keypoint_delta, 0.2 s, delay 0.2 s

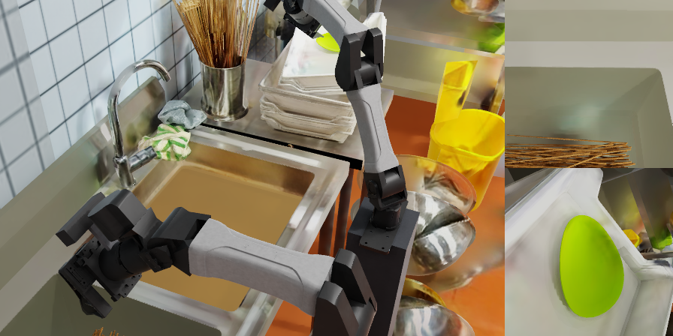R 199 752 1570, 33 60 73, 59 -74 33, 28. L -246 789 670, -70 65 31, 40 0 92, 72. Camera 1287, 0 62 79, 100 0 0

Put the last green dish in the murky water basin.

R505497512508494505509483504 L500500500502501504498501496
